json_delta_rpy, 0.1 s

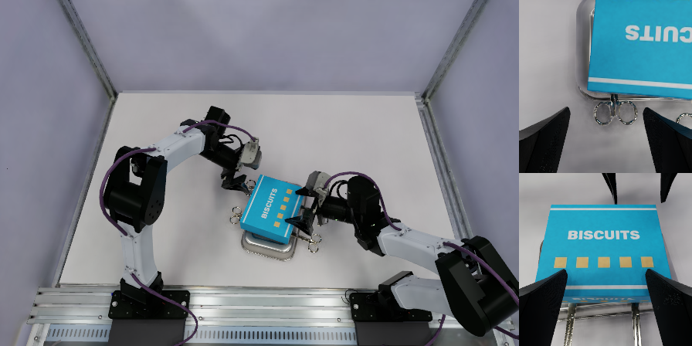R 234 -64 128, 35 91 -24, 94 -35 3, 83. L 339 54 95, -15 -78 -60, -96 26 -9, 74. Camera -180 18 965, 52 1 -85, 1 -100 -1

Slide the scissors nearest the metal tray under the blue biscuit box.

{"right": {"grip": 1.00}, "left": {"grip": 0.88}}
